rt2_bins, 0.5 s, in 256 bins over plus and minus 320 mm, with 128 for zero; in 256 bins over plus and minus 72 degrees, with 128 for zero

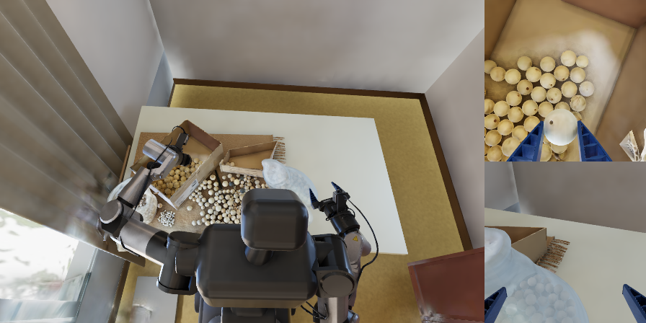R 334 -305 236, 92 29 -28, 31 -95 2, 101. L 477 327 192, 42 -7 -91, -24 -97 -3, 27. Camera -102 42 1315, 46 0 -89, 2 -100 1

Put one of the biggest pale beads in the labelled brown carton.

0 128 128 128 128 128 128 0 134 145 88 138 131 122 200
